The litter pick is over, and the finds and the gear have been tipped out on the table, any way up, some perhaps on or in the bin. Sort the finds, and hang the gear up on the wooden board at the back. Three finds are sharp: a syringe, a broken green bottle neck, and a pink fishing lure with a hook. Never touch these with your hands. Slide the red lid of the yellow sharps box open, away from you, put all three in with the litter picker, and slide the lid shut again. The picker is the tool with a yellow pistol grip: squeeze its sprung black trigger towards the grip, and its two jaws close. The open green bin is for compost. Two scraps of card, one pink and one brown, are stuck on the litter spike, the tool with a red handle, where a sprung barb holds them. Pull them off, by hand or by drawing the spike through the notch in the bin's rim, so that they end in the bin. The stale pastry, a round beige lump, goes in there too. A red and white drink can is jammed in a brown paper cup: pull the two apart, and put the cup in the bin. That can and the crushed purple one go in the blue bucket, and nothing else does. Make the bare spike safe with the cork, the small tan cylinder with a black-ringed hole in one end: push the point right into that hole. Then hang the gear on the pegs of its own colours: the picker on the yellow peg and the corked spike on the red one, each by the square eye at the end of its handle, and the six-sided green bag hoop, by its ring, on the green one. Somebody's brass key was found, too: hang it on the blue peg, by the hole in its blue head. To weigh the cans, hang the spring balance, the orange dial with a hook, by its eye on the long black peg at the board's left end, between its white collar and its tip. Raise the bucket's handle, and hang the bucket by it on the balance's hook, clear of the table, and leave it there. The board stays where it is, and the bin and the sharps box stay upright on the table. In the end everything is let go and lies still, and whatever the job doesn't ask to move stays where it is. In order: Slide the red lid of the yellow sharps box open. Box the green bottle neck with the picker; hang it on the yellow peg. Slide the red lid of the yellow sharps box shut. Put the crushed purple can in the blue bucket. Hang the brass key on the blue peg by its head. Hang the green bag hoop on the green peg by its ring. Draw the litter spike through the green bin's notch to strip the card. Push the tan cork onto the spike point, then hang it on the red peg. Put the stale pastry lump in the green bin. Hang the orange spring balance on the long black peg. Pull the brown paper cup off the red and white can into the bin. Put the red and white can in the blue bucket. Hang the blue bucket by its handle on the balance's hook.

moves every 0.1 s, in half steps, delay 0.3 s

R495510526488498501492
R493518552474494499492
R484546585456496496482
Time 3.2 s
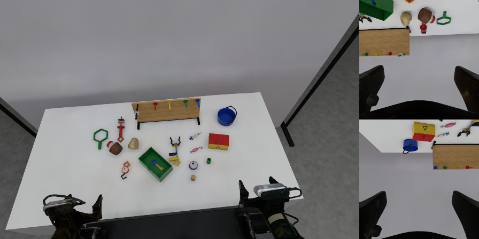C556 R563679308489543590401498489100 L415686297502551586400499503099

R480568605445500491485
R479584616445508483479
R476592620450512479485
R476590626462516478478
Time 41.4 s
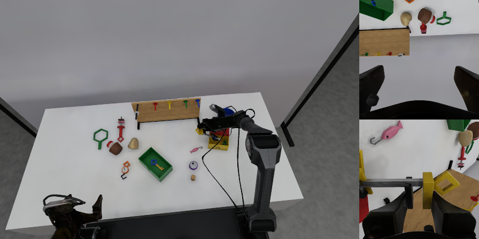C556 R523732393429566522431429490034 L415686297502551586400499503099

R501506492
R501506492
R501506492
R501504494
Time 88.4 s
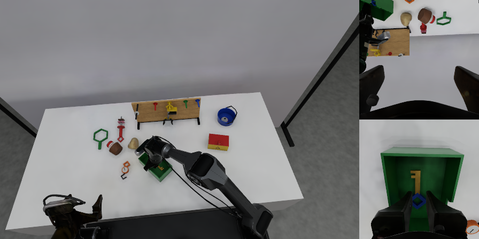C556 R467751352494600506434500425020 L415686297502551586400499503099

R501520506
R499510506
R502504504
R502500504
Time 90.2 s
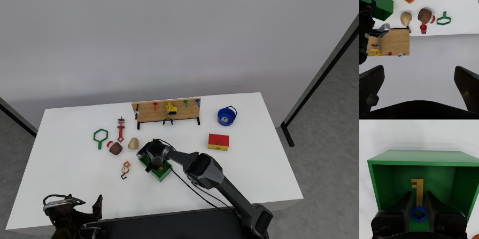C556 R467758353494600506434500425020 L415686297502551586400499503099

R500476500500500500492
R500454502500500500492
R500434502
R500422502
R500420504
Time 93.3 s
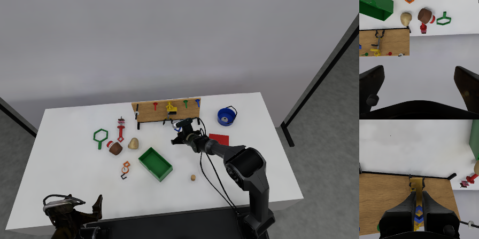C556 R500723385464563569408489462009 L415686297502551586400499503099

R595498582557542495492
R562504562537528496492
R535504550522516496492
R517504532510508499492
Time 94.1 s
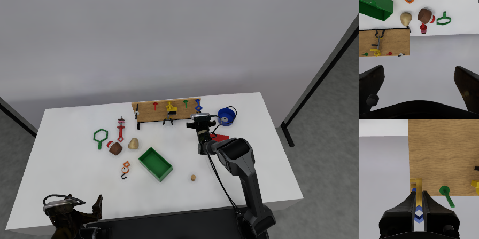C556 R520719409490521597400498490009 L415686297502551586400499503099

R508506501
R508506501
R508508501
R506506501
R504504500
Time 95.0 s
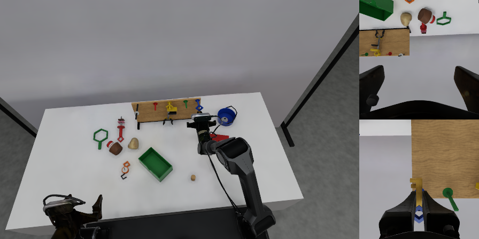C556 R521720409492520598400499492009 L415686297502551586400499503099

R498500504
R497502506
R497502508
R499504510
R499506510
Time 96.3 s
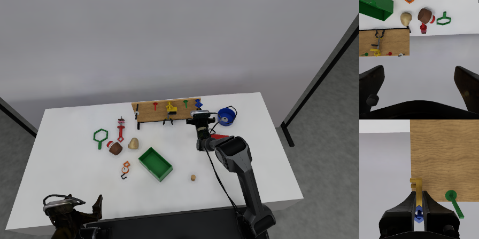C556 R521720415493518598400499493009 L415686297502551586400499503099

R496510504
R496508502
R496506502
R496504500
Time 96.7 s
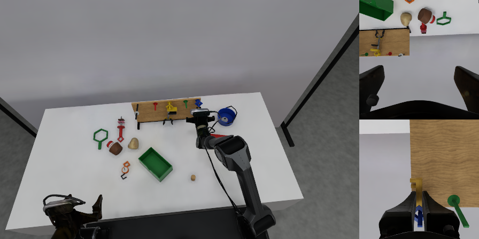C556 R521722418493518598400499494009 L415686297502551586400499503099

R498504500
hold
hold
hold
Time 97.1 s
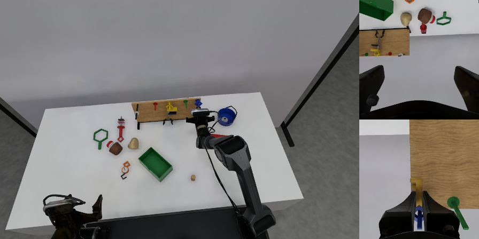C556 R521722418493519598400499493009 L415686297502551586400499503099

hold
R500500500500500500514
R500500500500500500514
R500500500500500500510
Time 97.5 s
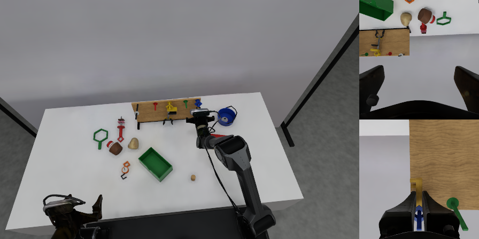C556 R521723418492520598400499492009 L415686297502551586400499503099

hold
hold
hold
hold
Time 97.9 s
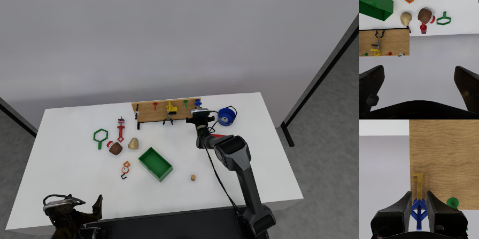C556 R521723418492520598400499492021 L415686297502551586400499503099

hold
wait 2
R497500486 L495472512494498499495
R497498472 L490444525486496501495
R501496448496498500500 L480420556474494501490
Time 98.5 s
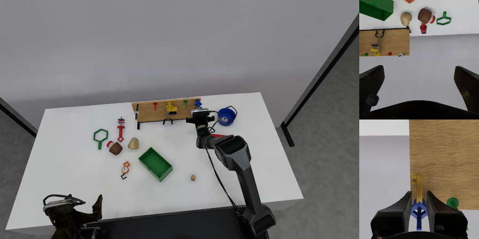C556 R521723418492520598400499492021 L415686297502551586400499503099

R505486430 L476414582466494501492
R523478412483496504500 L469430616460492502487
R540474397471496505500 L465448637458492500490
R556476379457494506500 L461478651458494500487
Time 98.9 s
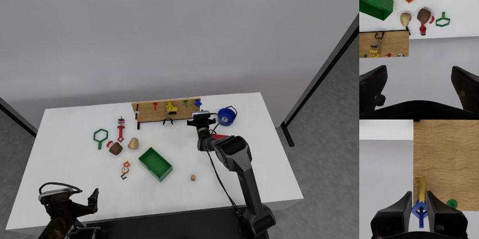C556 R522724412492523597400501492021 L413675304501561579400499502088

R571484368447494505500 L465500657460496498491
R578490359443494505500 L463528653462494496487
R581492353445496505500 L457546649462494498491
R579492349449498505500 L454568640464494498487
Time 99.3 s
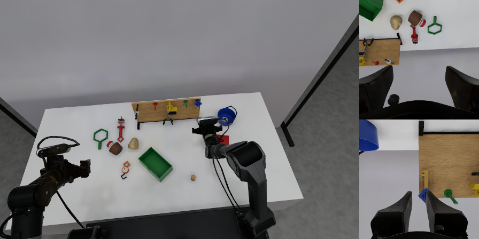C556 R529719396489538592401498489021 L407669325497577564400498498072

R579492349453500503500 L451582632466494499491
R579492349458504502500 L452598620468494499487
R579492349462508500500 L451610610468494499491
R577494353466512499500 L452624596470494499489
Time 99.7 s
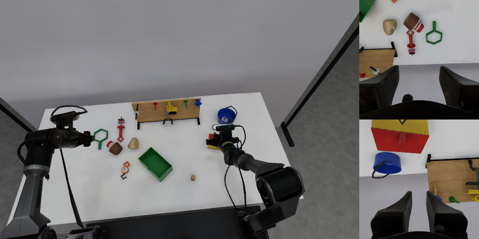C556 R544715369486565575401491490021 L401680353498590543400500496053

R578494357468516497500 L453632586470496497493
R559500387476514498500 L457640574472496497495
R539504413482512498500 L457644566472496497500
R519506452490506499500 L463650551474496497500
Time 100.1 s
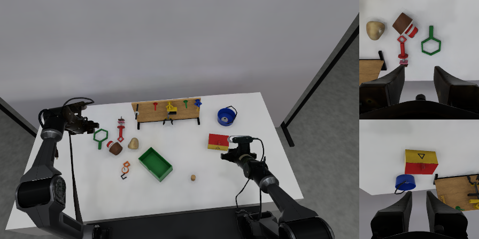C556 R558711346491577563401490497021 L394701371499596526400501493038

R508506475494504499500 L464654541474498497500
R503506488 L465652527474498497500
R501506492 L468648519476498498500
R499506494 L475616506482498498500
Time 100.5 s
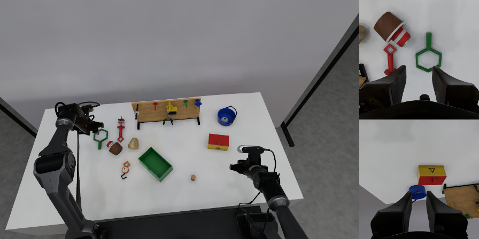C556 R563710336494581558400491502021 L389726381501599511401502490036

R499506494 L482584500486500501500
R499504494 L486542499492500501500
R498502496 L490514501
L494500499
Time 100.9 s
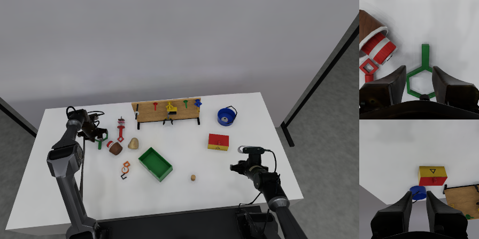C556 R563711336494581558400491503021 L385749383503600500401503488036

L494498497
L495500493
L495500493
L494500495
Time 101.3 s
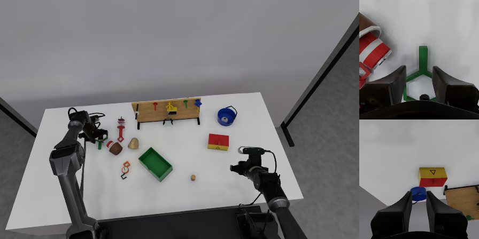C556 R563711335494582558400491503021 L384750384503600500401503488036

L496500498
hold
hold
hold
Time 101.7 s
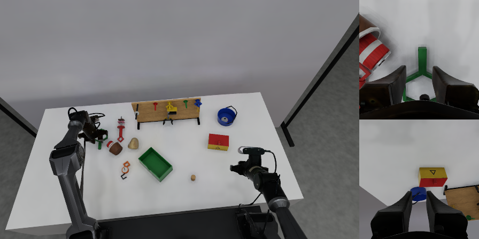C556 R563711335494582558400491503021 L384750383502600500401502488036

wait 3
L498510498
L496520498
L494532495
L495544493
L496548496
L498548496
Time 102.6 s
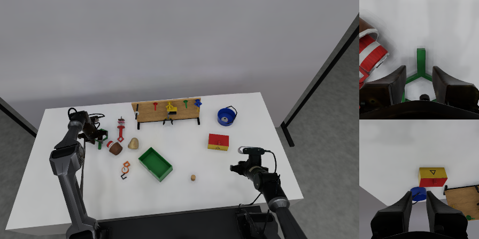C556 R563711335494582558400491503021 L384752383502600498401502488036

L500536498
L500526500
L502516500
L500508500
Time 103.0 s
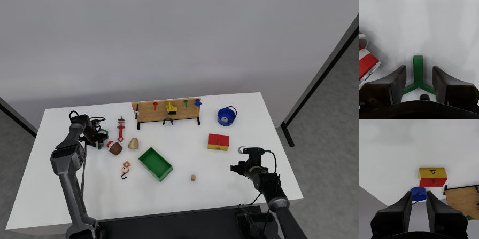C556 R563711335494582558400491503021 L383759381503600498401502488036

L500506500
L502506500
L502506500
L502506500
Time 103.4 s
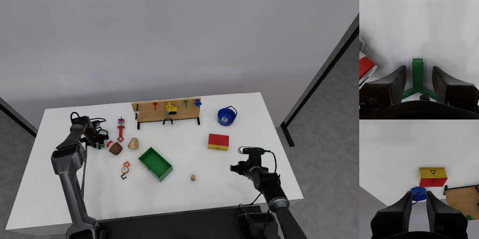C556 R563711335494582558400491503021 L383760382503600498401502488036

L502504500
L500504498
L500502498
hold
L500500500500498500470
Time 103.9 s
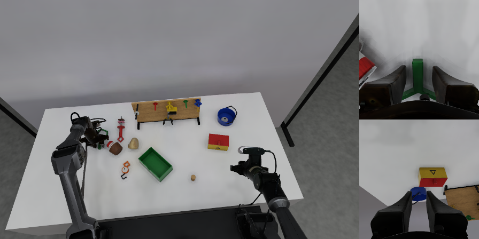C556 R563711335494582558400491503021 L383760382502600499401502488036

L500500500500498500470
L500486500500498500484
L502472500500500500493
L502452498500500500494
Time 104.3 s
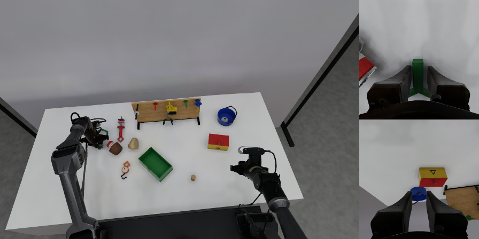C556 R563711335494582558400491503021 L383760382502600499401502488013

L502432500502500500494
L502434500
L504446500
L504466500
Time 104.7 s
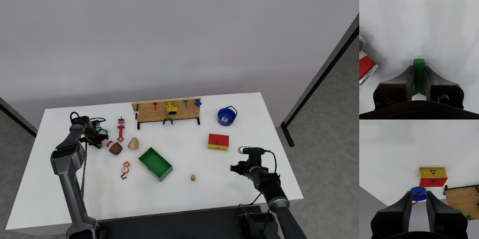C556 R563711335494582558400491503021 L382758382502600499401502488013

L504478500
L504482502
L504482504
L504482504
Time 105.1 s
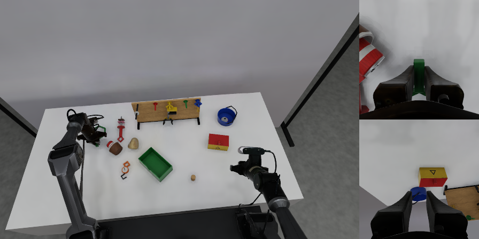C556 R563711335494582558400491503021 L382752381502600499401502488013

L503484506
L503486506
L504492504
L504496502
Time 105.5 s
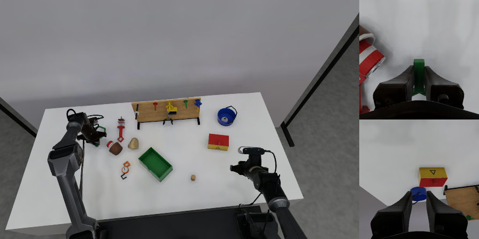C556 R563711335494582558400491503021 L382751381502600499401502488013

hold
hold
hold
hold
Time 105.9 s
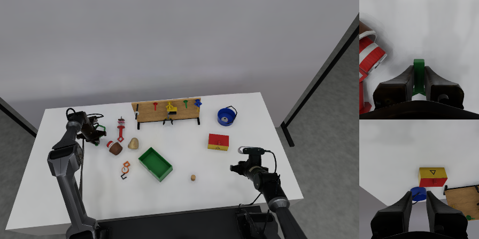C556 R563711335494582558400491503021 L383750382502600500401502488013

L515482489504500496490
L532464477509502493490
L564442460519504490490
L591428453532506485490
L615422453544508486490
L629420458550510487490
L638426469555512489490
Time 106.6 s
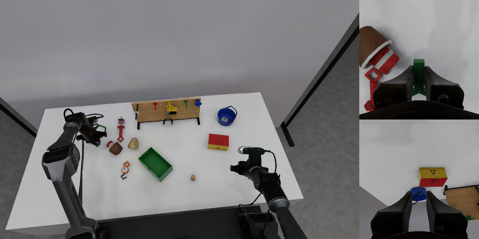C556 R563711335494582558400491503021 L391740375506600507401507490013

L641432476559512490490
L646444488561514492490
L649450496561514494490
L649462513557514495490
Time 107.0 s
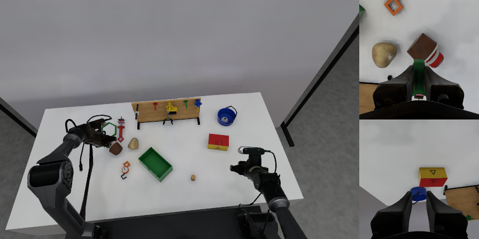C556 R563711335494582558400491503021 L410727369513594530401514499013

L649470523555514497490
L647484536550512501490
L644494544548508505490
L639514554543502508490
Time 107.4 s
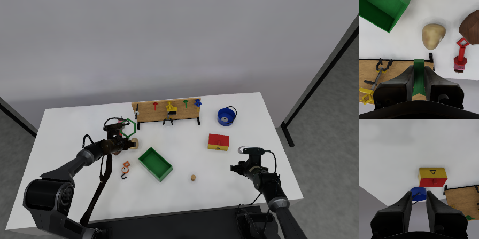C556 R563711335494582558400491503021 L440719369523577559403516517013

L634520563541496508490
L629524575544490506490
L627528581546488506490
L620534586548482505490
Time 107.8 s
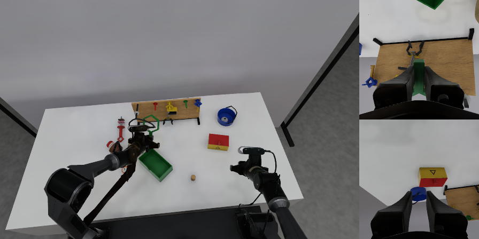C556 R563711335494582558400491503021 L464719375526563573404509526013

L616540586548478501490
L599542582547474495490
L583544578545472490490
L552540569537476492490
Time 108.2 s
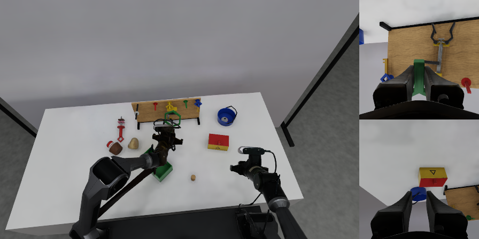C556 R563711335494582558400491503021 L491725390520541589403500522013

L524534563529480493490
L500522546517486496490
L489512535510490499490
L480506522506492501490
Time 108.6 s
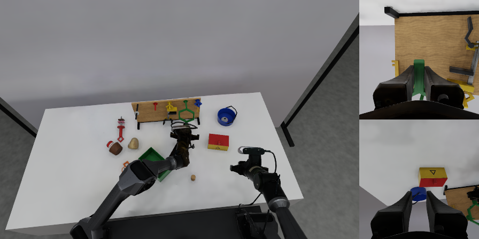C556 R563711335494582558400491503021 L504732401513522597401502513013

L479504514504492502490
L477506512502492502490
L479506510502492502490
L479506508502494502490
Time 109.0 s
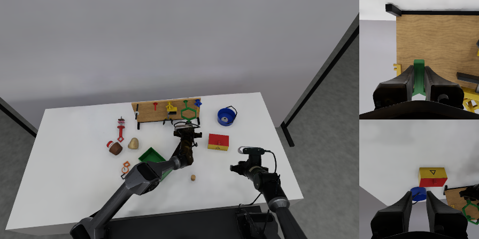C556 R563711335494582558400491503021 L507734405512517598401504511013

L479508506502494502490
L481508506
L486506503
L494502501
